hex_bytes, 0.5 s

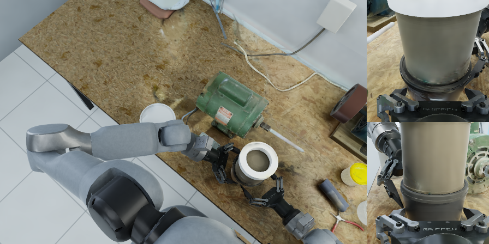R 243 984 185, -57 27 78, 81 0 59, 102. L 209 985 206, 80 56 -23, -28 0 -96, 102. Camera 1034, 0 93 37, 100 0 0

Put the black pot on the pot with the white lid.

8088057FF7F480E80264980880580F800800800648
